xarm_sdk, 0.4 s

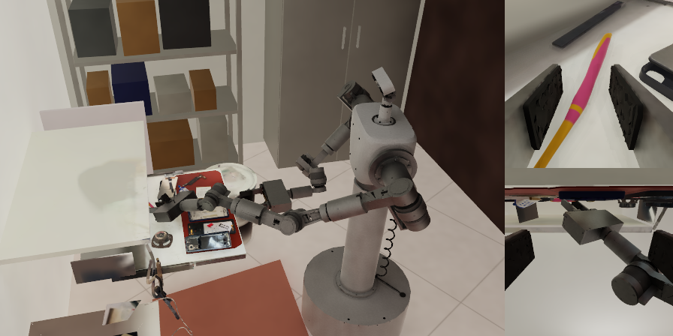R 536 68 45, 99 17 -3, -17 99 0, 88. L 903 62 16, 74 -51 -44, -58 -82 -1, 35. Base. Camera 566 1660 1295, -3 -82 -56, -100 4 0
right.set_servo_cartesian([535.5, 68.2, 45.0, 170.2, 88.4, 179.9])
right.set_gripper_position(797)
left.set_servo_cartesian([903.4, 61.7, 16.2, -178.8, -63.7, -36.2])
left.set_gripper_position(313)
base.move(0.0, 0.0, 0.0)

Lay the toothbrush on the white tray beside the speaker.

right.set_servo_cartesian([535.5, 68.1, 44.9, 171.3, 88.5, 180.9])
right.set_gripper_position(784)
left.set_servo_cartesian([903.4, 61.7, 16.5, -178.8, -63.8, -36.2])
left.set_gripper_position(209)
